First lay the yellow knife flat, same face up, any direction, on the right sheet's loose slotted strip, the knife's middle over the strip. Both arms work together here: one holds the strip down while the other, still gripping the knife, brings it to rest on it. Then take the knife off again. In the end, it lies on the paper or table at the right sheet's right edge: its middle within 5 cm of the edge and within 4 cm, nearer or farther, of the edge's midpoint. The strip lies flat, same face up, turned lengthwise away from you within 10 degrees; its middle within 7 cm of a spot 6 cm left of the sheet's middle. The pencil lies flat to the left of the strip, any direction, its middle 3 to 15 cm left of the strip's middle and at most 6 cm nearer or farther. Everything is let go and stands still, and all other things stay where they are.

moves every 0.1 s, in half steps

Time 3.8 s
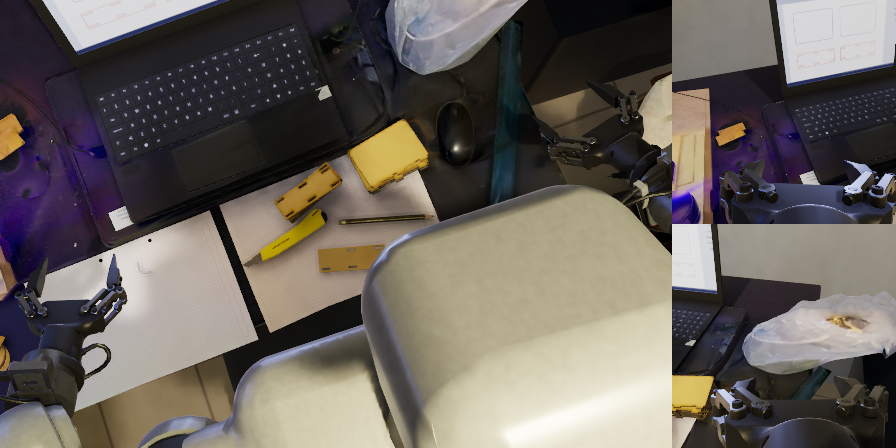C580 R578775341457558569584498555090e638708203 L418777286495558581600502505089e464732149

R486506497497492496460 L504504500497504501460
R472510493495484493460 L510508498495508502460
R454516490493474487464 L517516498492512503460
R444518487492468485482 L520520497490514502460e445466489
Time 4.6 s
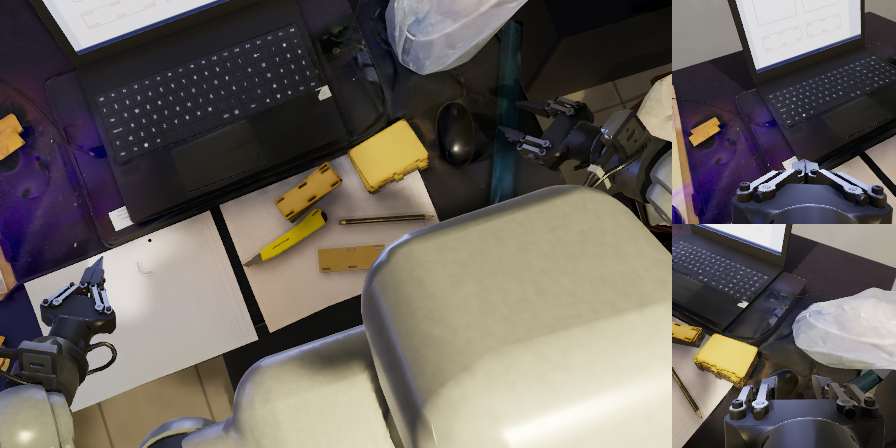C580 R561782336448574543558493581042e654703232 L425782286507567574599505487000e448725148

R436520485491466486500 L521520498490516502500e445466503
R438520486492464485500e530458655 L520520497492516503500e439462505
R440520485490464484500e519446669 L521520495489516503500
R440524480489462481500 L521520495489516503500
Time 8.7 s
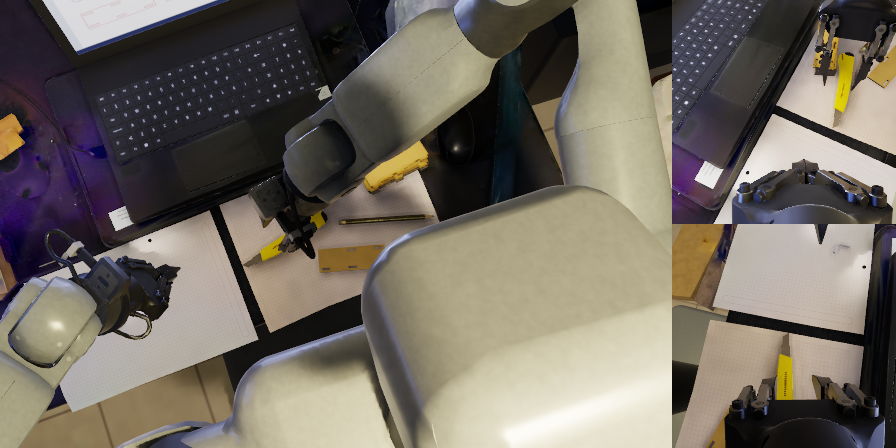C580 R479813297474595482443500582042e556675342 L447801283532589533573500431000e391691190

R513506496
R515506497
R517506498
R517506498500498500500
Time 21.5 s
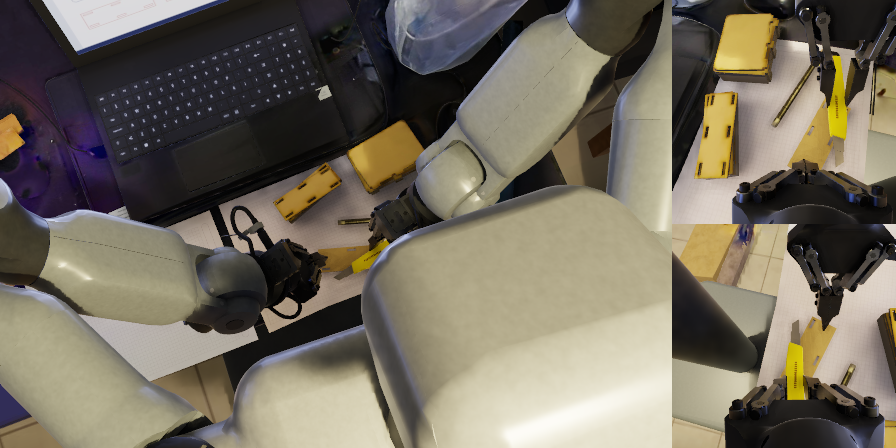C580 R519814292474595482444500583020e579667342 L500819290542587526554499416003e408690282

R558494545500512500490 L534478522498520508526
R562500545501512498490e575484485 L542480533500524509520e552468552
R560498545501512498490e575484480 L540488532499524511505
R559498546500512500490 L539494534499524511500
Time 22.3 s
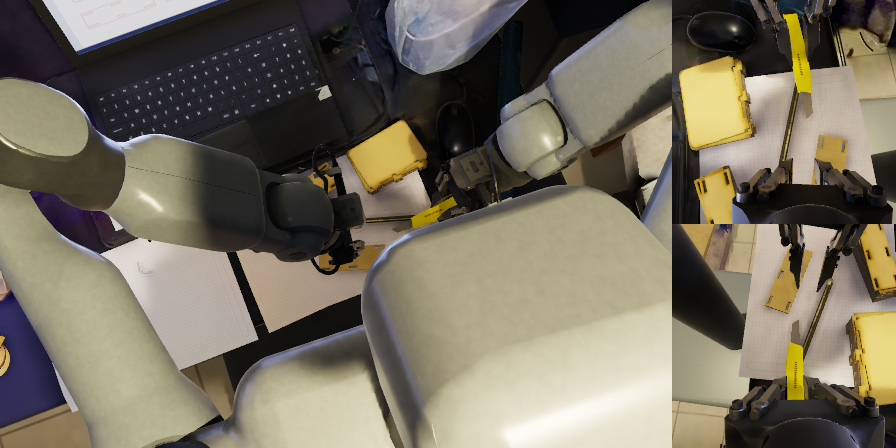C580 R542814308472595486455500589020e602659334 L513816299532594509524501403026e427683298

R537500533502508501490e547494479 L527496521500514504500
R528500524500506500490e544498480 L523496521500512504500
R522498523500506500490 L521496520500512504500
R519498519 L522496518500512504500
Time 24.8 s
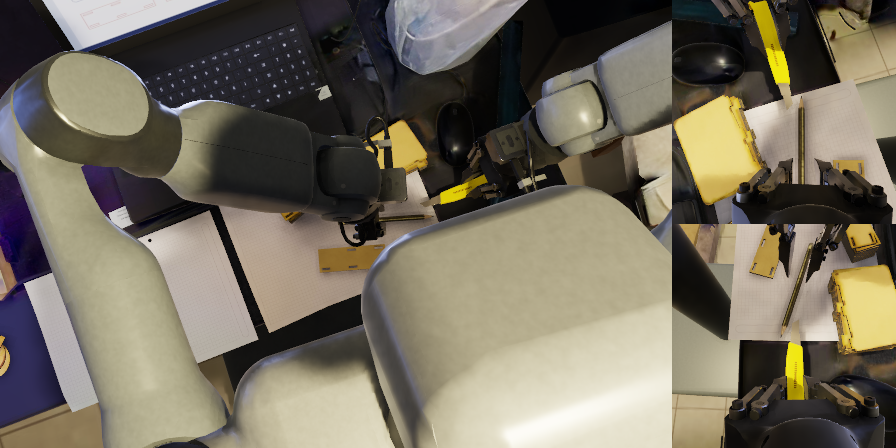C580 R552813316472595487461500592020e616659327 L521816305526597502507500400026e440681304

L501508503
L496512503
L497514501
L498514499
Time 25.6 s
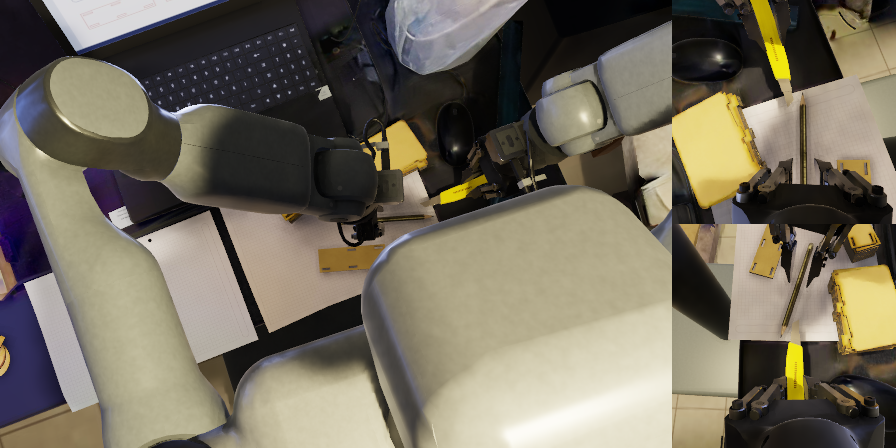C580 R552813316472595487461500592020e616659327 L520820305526596502506500400026e439685304

L500508500
L500510500
L501510498
L500508500
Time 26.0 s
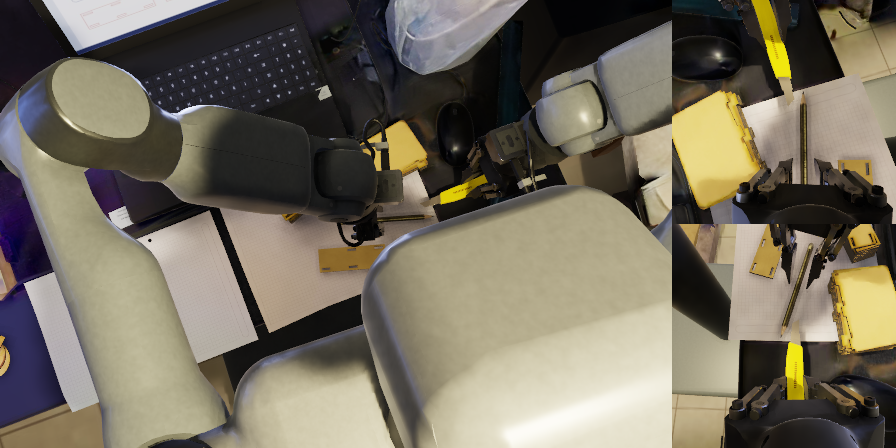C580 R552813316472595487461500592020e616659327 L520821305526596502506500400026e439686304

L500500500
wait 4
L500498500
L500500500500500500474
L501500498500500500474
L501500498500500500486
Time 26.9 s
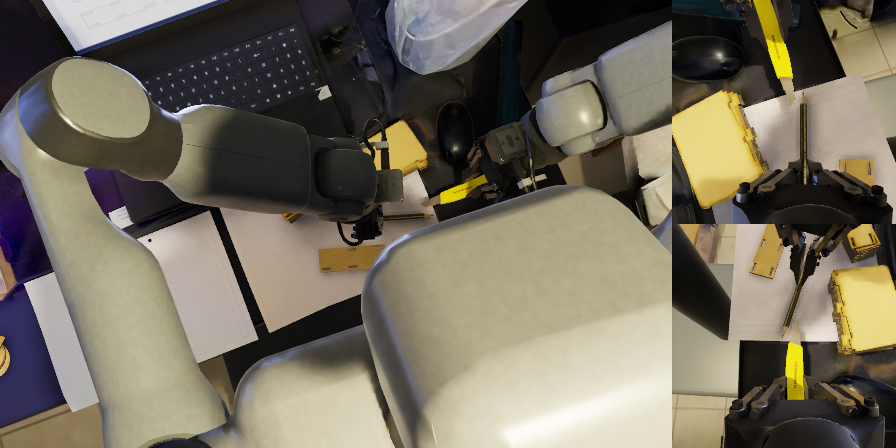C580 R552813316472595487461500592020e616659327 L520821306526596502506500400007e439686304

L501500498500500500494
L500500496498500499494
L500500496498500499494
hold
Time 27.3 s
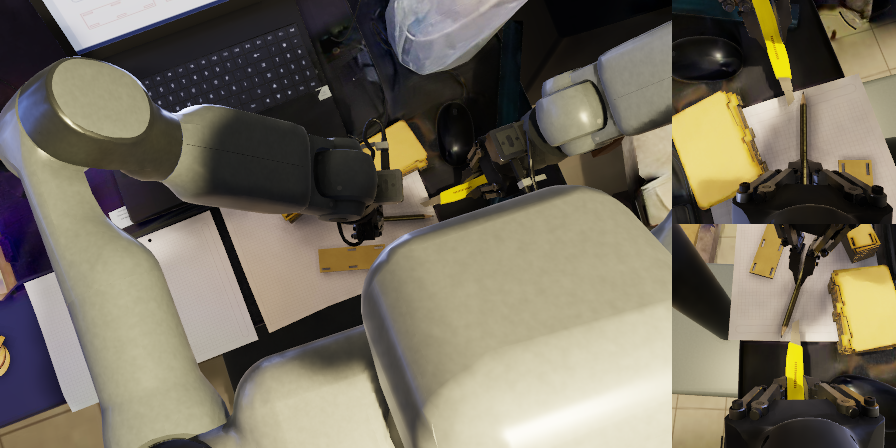C580 R552813316472595487461500592020e616659327 L520821306526596502506500400007e439685304

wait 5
L501486498
L501474498
L475476487
L448486473500502500494
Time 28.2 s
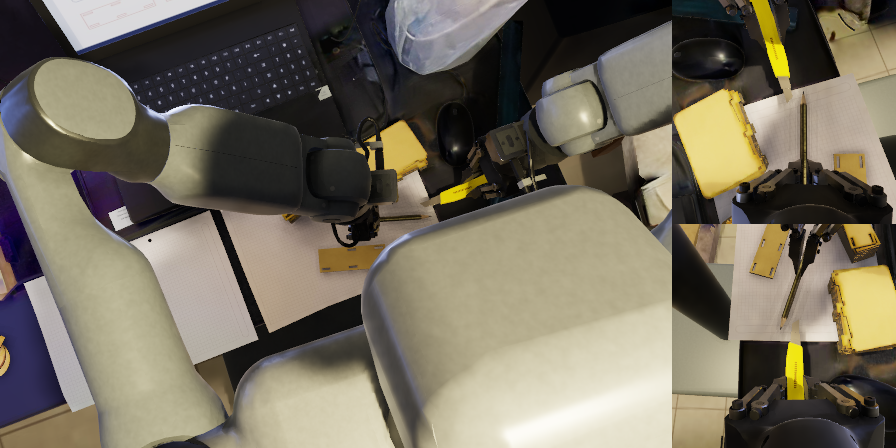C580 R552813316472595487461500592020e616659327 L517817304527596502506500400007e435682302

Re517510493 L440492469
Re521510490 L440494467499504502494
L437498465
L435500464
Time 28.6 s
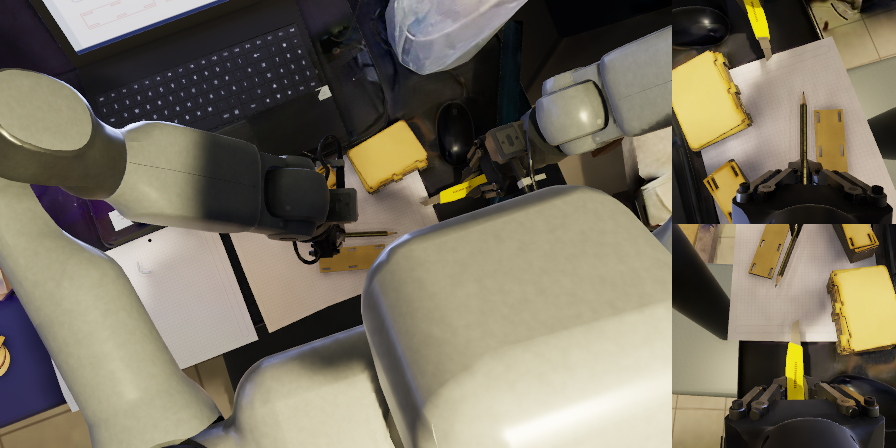C580 R552813316472595488461500592020e618660326 L504816298526596501504500400007e427677298

L460500477
R482504491 L460498477500502500494
R463508485 L447498473
R450508479499502502490e482530522 L432500465499502502494
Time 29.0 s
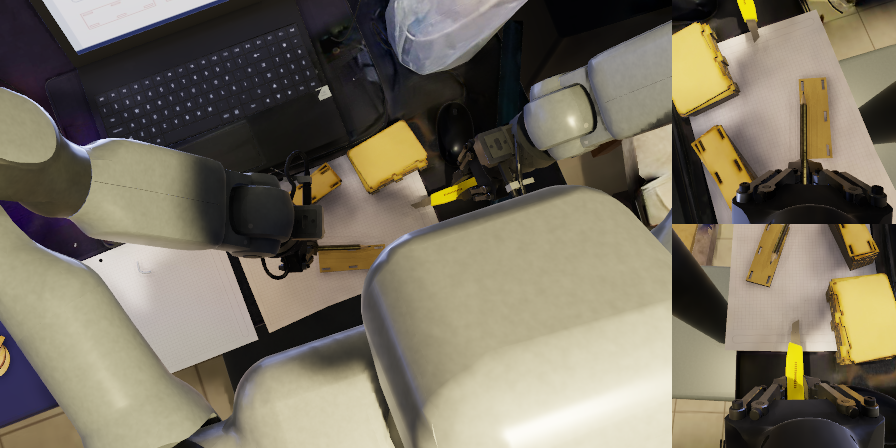C580 R547814315472595488462500592020e616662328 L493816293526596501503500400007e421674293

R468506484e492522512 L460500477
R467506481 L459500479
R459508483 L447498473500502500494
R451508477 L434500466
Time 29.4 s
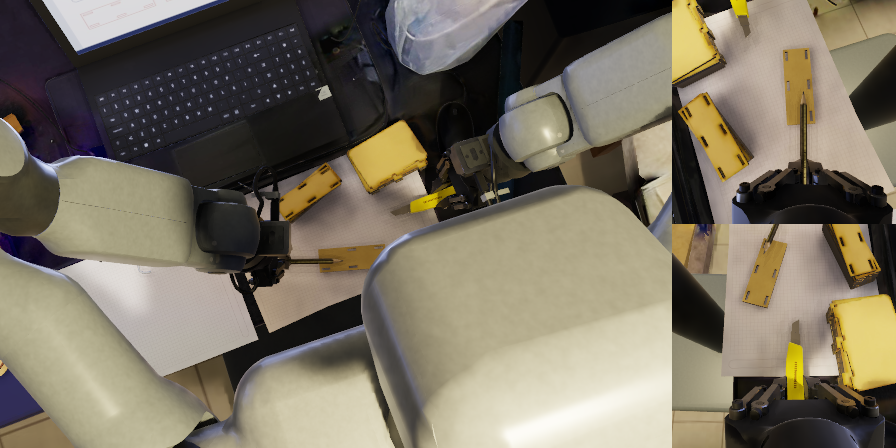C580 R539815312471595489463500593020e613667332 L483816287526597501502500400007e415671288

R471506483 L460500477499502502494
R489506490 L464504482
R498508499 L464504482
R499510502 L463506481498500499494
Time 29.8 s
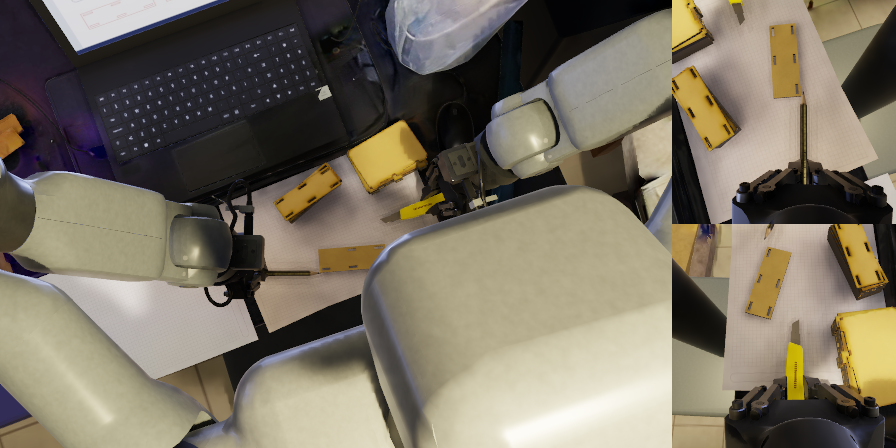C580 R537817310471595488462500592020e610669334 L476817283526597500500500400007e412668284

R499510502 L472506485
R499508502 L473506491
R499504502 L478504495501502503494
R501504503 L484502496
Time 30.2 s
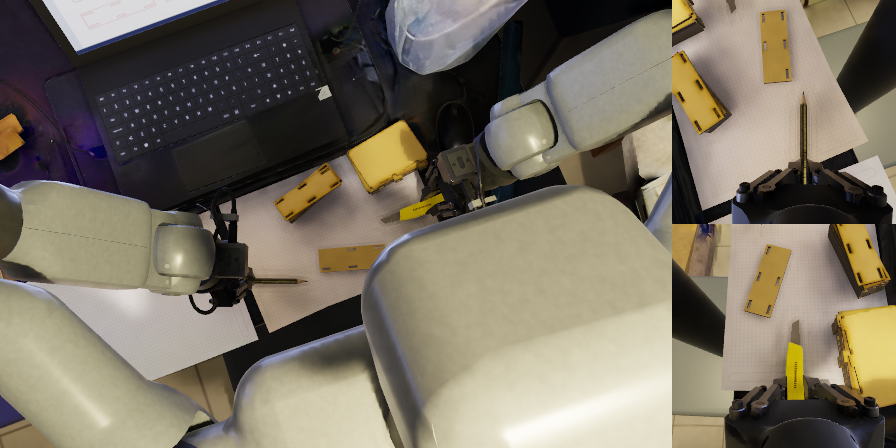C580 R537818310471595488462500593020e610670334 L471818281526597499499500400007e410668282

R499504502 L488502496
R501506503 L495506497
R499508502 L499510502
R498508504 L499512502
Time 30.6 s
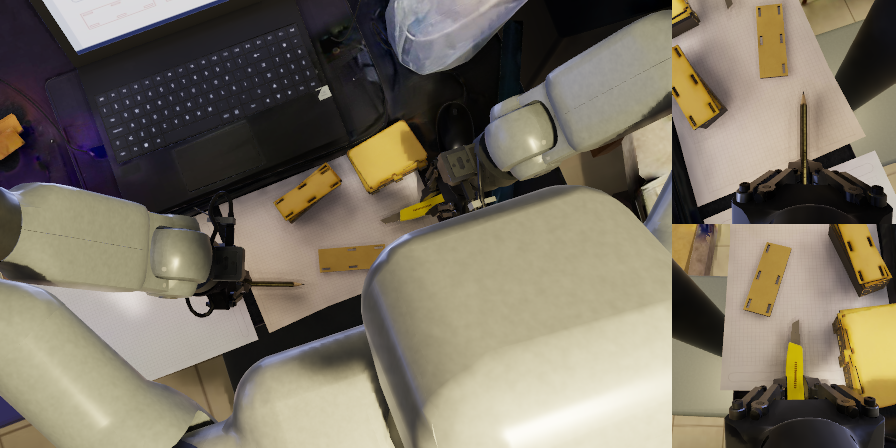C580 R537819310471595488462501593020e610671334 L470819280526597499499499400007e410668282

R499508502 L500512504
R499506502e504510500 L500508504
R499504502501502498516 L500504504501500498518e495506497
R501502503500502500516 L500502504501500498518e496504495
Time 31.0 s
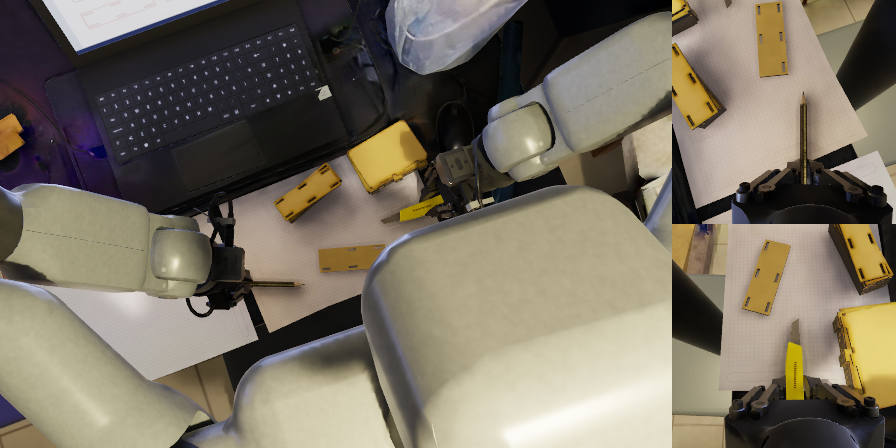C580 R537820310471595488462500593027e610672335 L470820280526597499499500400015e410670282

R499500502502500501513 L500502504500500500514
L500500504
hold
hold
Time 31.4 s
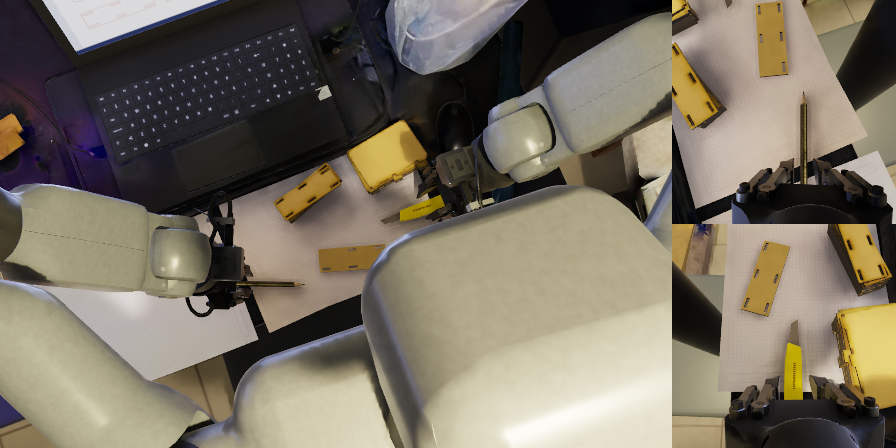C580 R537819310471595489463500593036e610672334 L470820280526596499499499400023e409670282

hold
hold
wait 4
R500482500 L500486500
R500464500 L500470500
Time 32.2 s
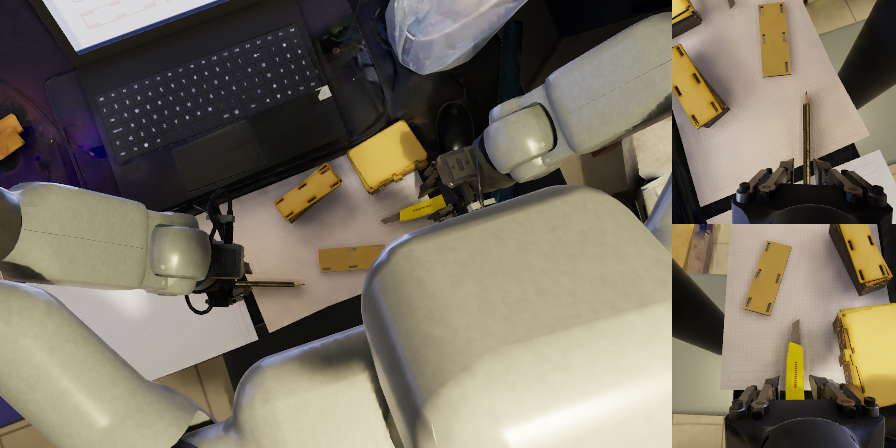C580 R537818310472595489462500593036e610671334 L470818281526597499499500400023e409668281

R473468486499508497519 L496462495
R449482472501516494519 L488462492
R432488454500514496513 L486460493
R453494460 L492474494
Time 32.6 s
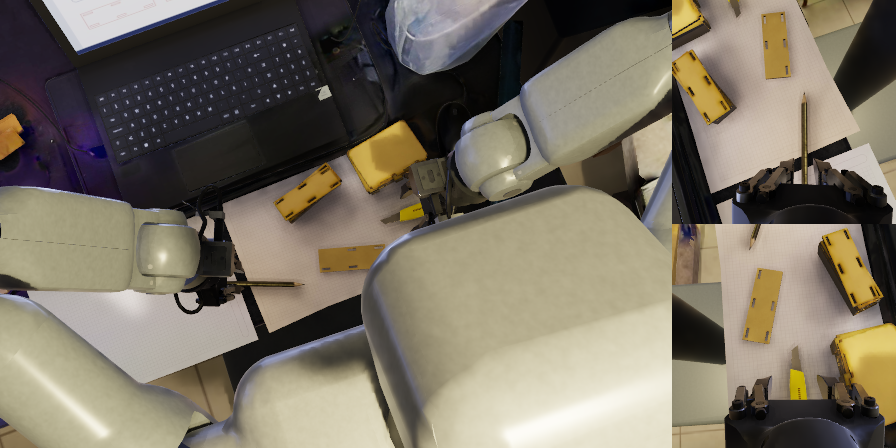C580 R529814306475596492472500596054e605673337 L468811281526597500499500400023e408660276

R455498461499506497500e430510527 L474474489e480474460
R449500463502514492500e404514534 L453466482e472460441
R440498451501508494500 L445464485
R455498461499504497500 L463474490
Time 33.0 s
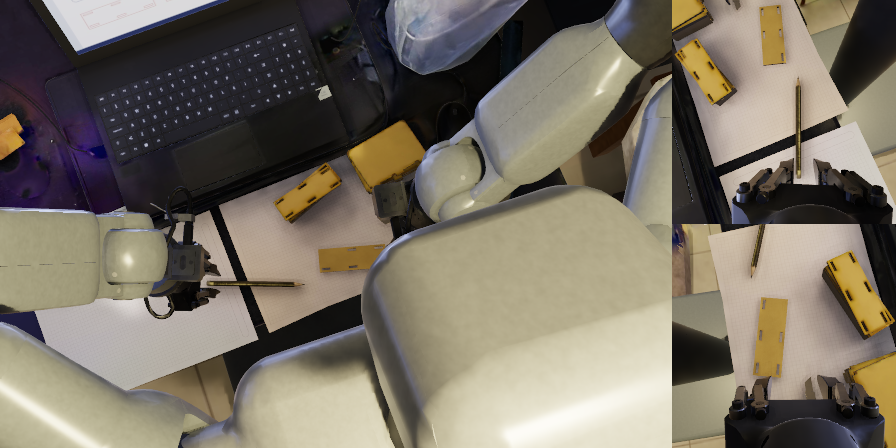C580 R520814299478598496481500598054e590677342 L459805279526597499499500400023e404652267

R463502467499504497500e421502513 L469480491
R466502474500508496500e409492511 L471480490
R468502479502504496500 L471482490
R470502484501502498500 L478484491
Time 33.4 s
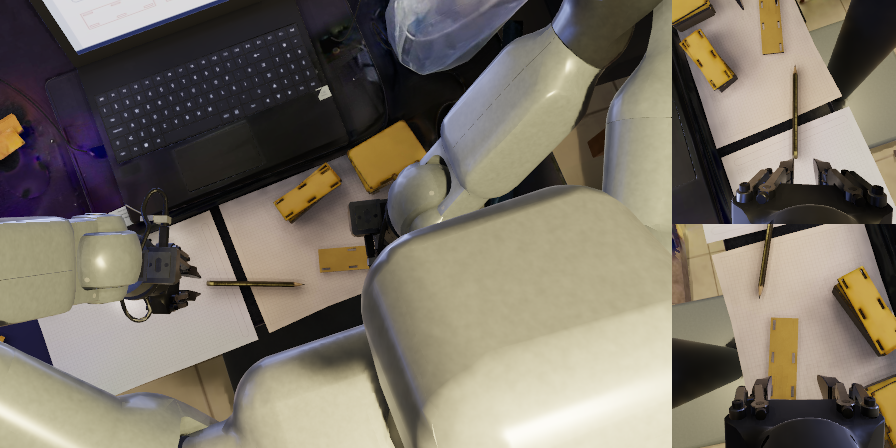C580 R514814294481598497486501599054e577678344 L453801277526597499499500400023e404647261

R476502485501504498500e444494500 L484488492
R480502490e445488498 L488490494
R485500494501500498500 L490492493e491496478
R488502496 L492494494e490496479
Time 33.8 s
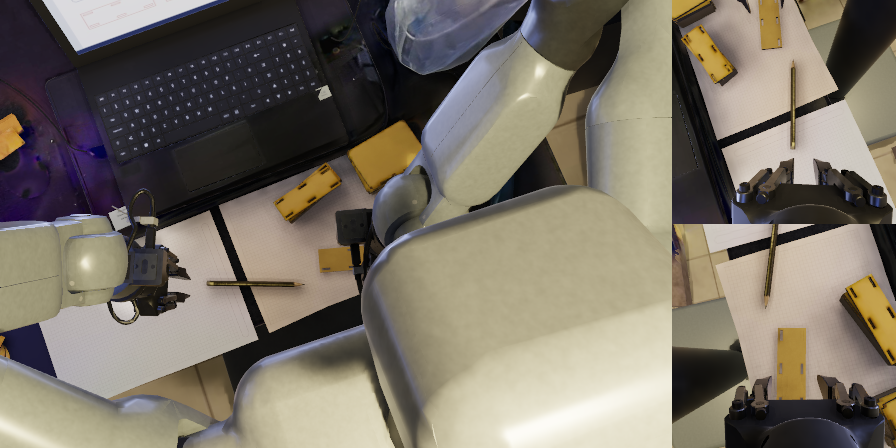C580 R511815292482598497488501599054e569678344 L450799277526597499499500400023e403645257

R486500497502504501500 L492494494
R488500494 L494494495
R487500491498502499500e478502500 L494494495
R489500495e480500499 L496496494
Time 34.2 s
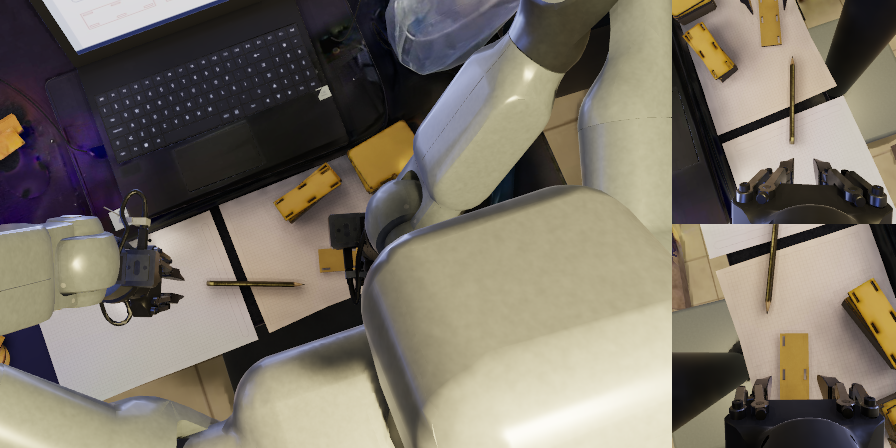C580 R510815291483599497489501599054e566678344 L448798276526597499499500400023e403644255

R490500502 L500498496
R495498502 L503500495
R495498502 L505500496
R495498502 L505500496
R495498502 L504500497
R496498503 L504500497
R496498503 L504500497
L504500497
L504500497
L504500497
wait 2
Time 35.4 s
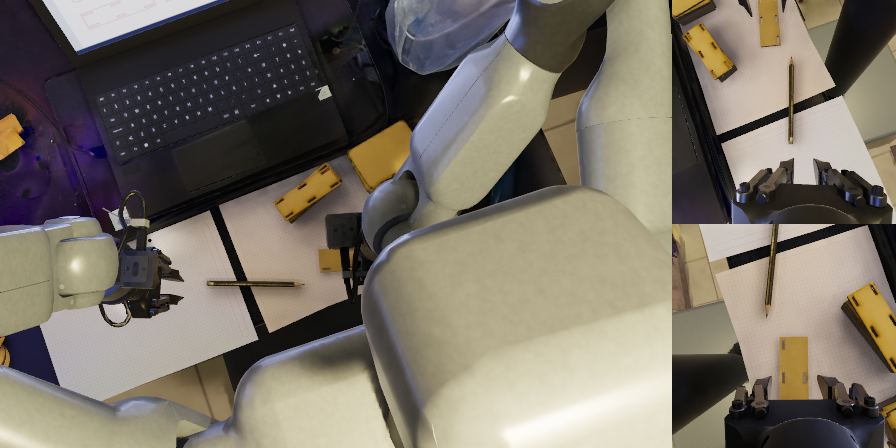C580 R509815291483598497489501599054e565678344 L448798276526597499499500400023e402644255

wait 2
R497506501500502500500
R497510501
R498514499503502499500
R501516498
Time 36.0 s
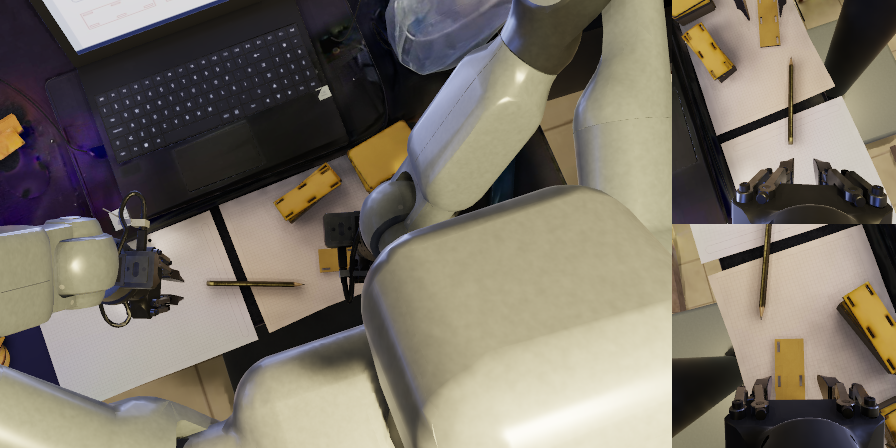C580 R508817292483598499491499600054e564680344 L448798276526597499499500400023e402644255

R501516494
R504514497
R504512497e508516502
R504512497e508516502
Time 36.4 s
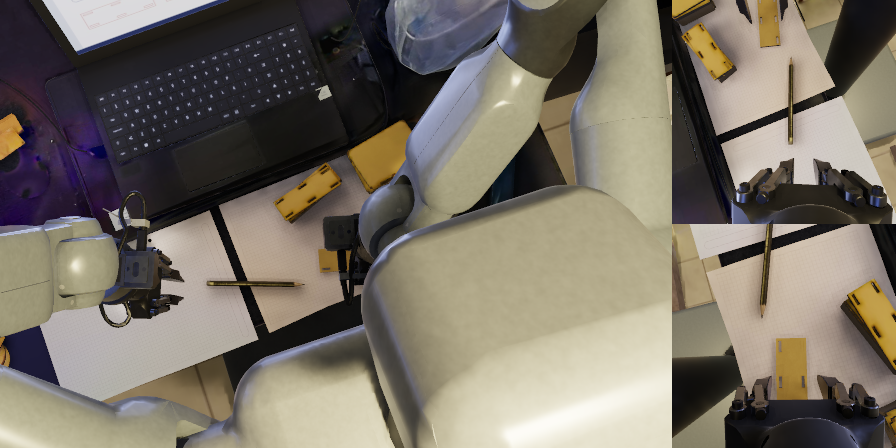C580 R508819291483599499491499600054e564682344 L448798276526597499499500400023e402644255

R502510496
R501508498
R501510498
R503510499
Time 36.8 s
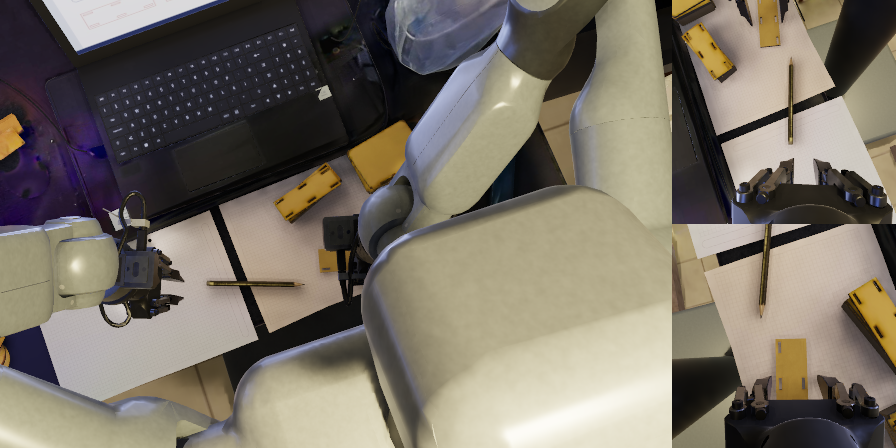C580 R508820291483598499491499600054e564684344 L448798276526597499499500400023e402644255

R500500500
hold
hold
hold
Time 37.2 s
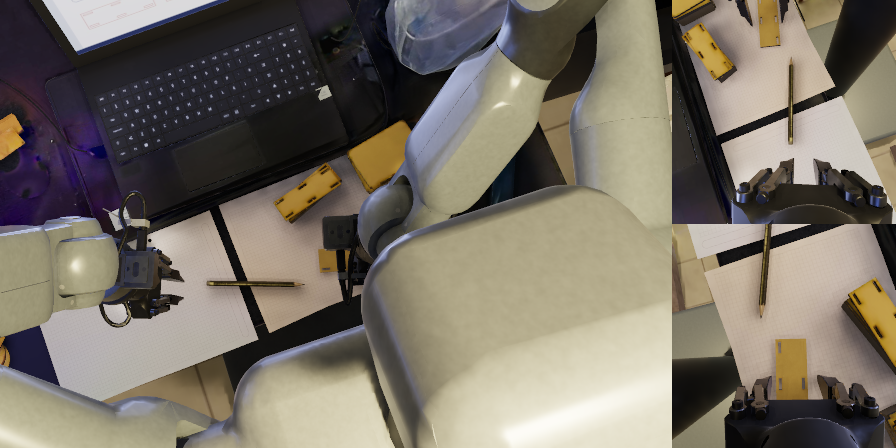C580 R508820291483598499491500600054e564684344 L448798276526597499499500400023e402644255

hold
hold
R500500500500500500470
R500500500500500500470
R502502501500500500479
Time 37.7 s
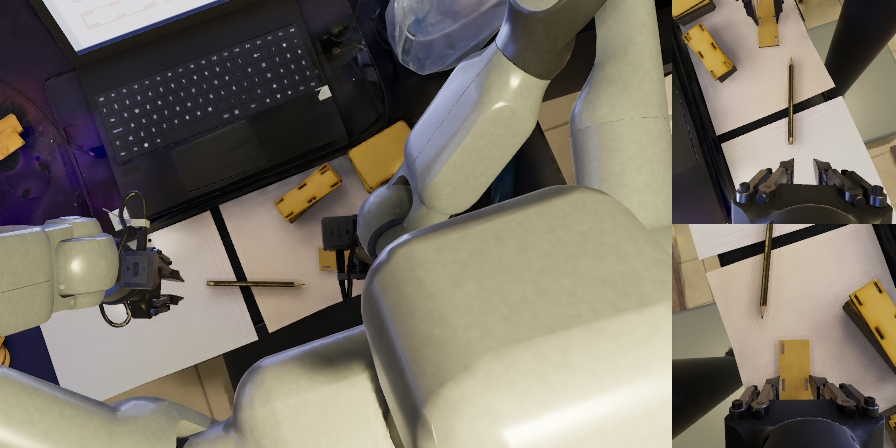C580 R507820291483598499491500600035e564684344 L448798276526597499499500400023e402644255

R502502501500500500490
R502502501502500501490
R502502501500500500490
hold
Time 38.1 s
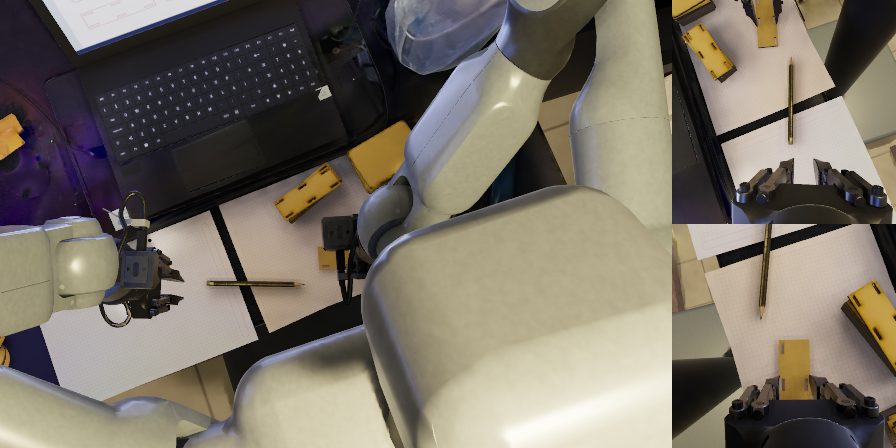C580 R507820291482598499491499600035e564684344 L448798276526597499499500400023e402644255

hold
hold
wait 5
R503488499
R503476499
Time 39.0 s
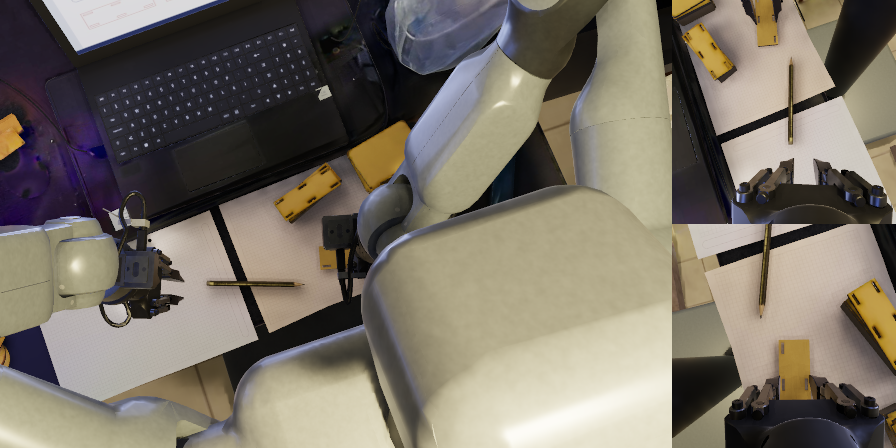C580 R508819292483599499491500600035e564683344 L448798276526597499499500400023e402644255

R496474500500516500490
R491480500502534501490
R488490494499538502490
R489498487497538501490
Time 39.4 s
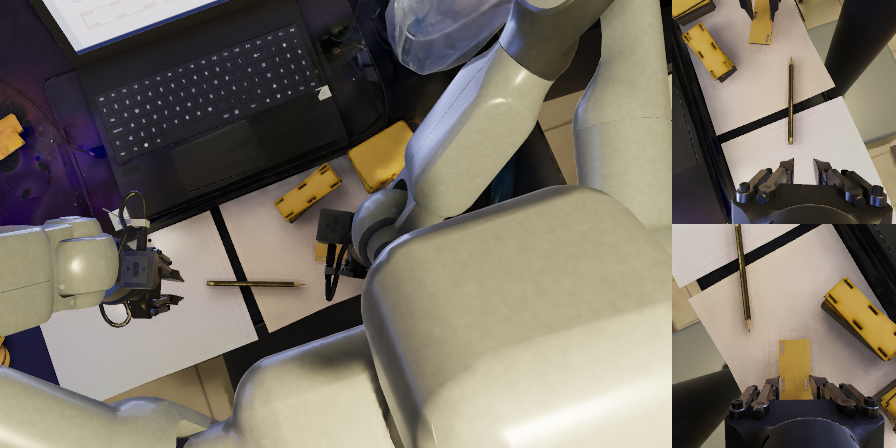C580 R506815293483599504515498599035e566686344 L448798276526597499499500400023e402644255

R488500492497538501490e520556501
R488502492497538501490e522560500
R488502492496540503490
R488502492497538501490
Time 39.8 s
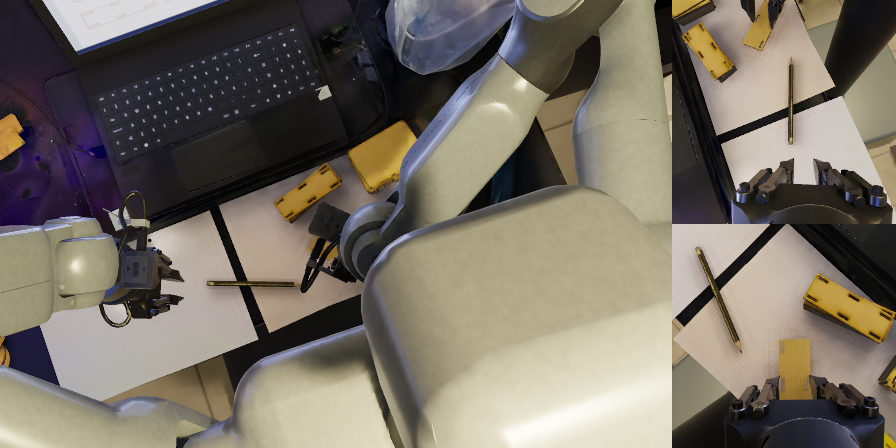C580 R504815292484598508542499591035e568695344 L448798276526597499499500400023e402644255

R489500495498538499490
R487500495499538502490
R486500493499538502490e502552492
R488502492497538501490e500550491
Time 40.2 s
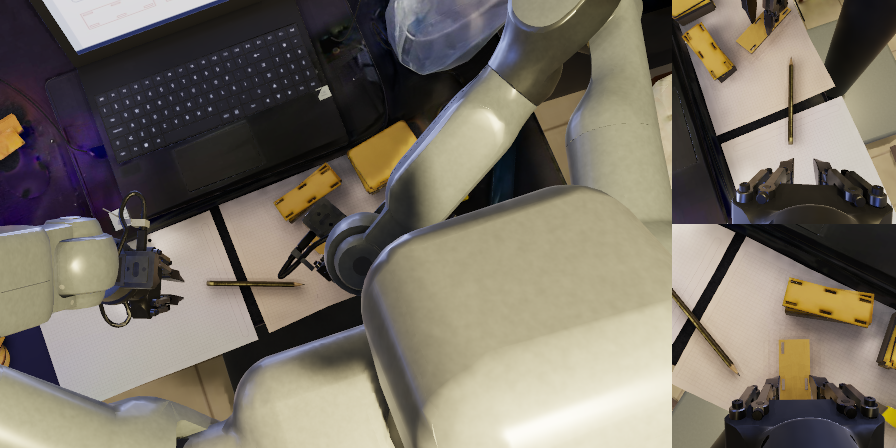C580 R502815293487598513566499575035e567703343 L448798276526597499499500400023e402644255

R488502489497538501490
R489502495498538499490
R487502491497538501490
R485500494499538502490
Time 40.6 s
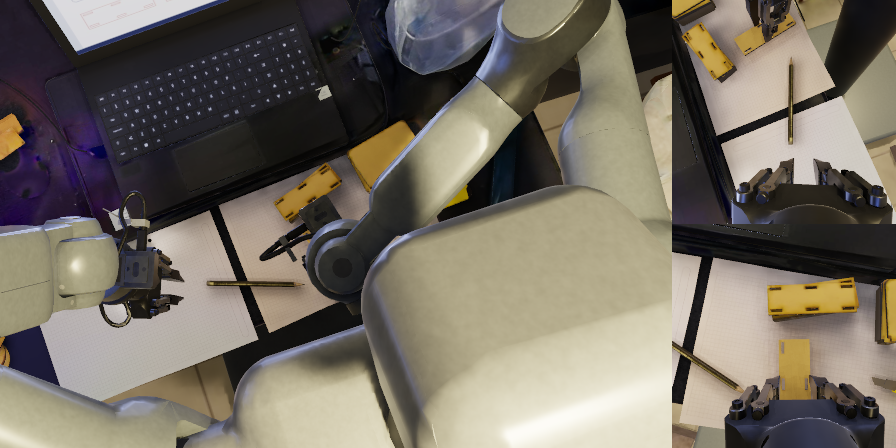C580 R500815293491598516585500553035e565710341 L448798276526597499499500400023e402644255

R488506494497536501490e474516493
R488512492497532501490e476512494
R492510498500522500490
R498512495500508500490
